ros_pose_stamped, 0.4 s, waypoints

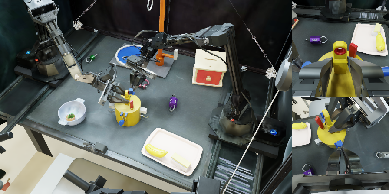R -25 -8 99, -67 19 -72, 27 96 1, 0. L -110 -23 122, 17 -90 -40, -98 -18 -1, 24. Camera -772 -386 948, 62 26 -74, 39 -92 0
right_pose: {position: {x: -0.0246, y: -0.0081, z: 0.0986}, orientation: {x: -0.124, y: -0.918, z: -0.054, w: 0.373}}
right_gripper: {position: 0.0000}
left_pose: {position: {x: -0.1099, y: -0.0228, z: 0.1221}, orientation: {x: 0.641, y: -0.538, z: 0.423, w: 0.347}}
left_gripper: {position: 0.0236}

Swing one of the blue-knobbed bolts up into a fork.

right_pose: {position: {x: -0.0274, y: -0.0077, z: 0.1037}, orientation: {x: -0.123, y: -0.918, z: -0.056, w: 0.373}}
right_gripper: {position: 0.0004}
left_pose: {position: {x: -0.1099, y: -0.0228, z: 0.1221}, orientation: {x: 0.641, y: -0.538, z: 0.424, w: 0.347}}
left_gripper: {position: 0.0000}
